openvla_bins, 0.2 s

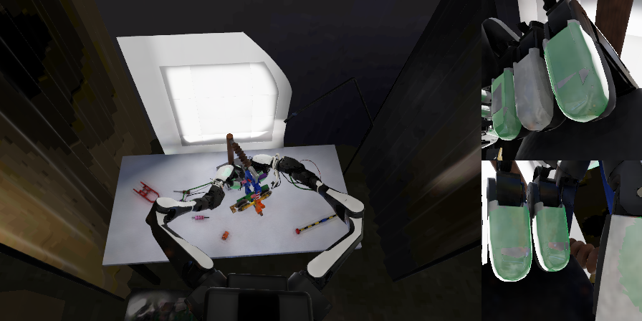R 40 87 1301, -85 51 -13, 49 68 -54, 12, tips 45 96 71, 49 57 76, 24 79 11, 36 79 -5, 51 78 -21. L 16 90 1383, 95 4 30, -10 -90 43, 28, tips 21 -102 67, 22 -46 71, 16 -78 7, 32 -76 -5, 50 -74 -17. Camera 1306, 0 -56 -83

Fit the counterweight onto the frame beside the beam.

128 128 128 128 128 128 0 128 128 128 128 128 128 128 128 128 128 128 128 128 128 128 126 130 128 117 114 139 39 128 128 128 128 128 128 128 128 128 128 128 128 128 128 128
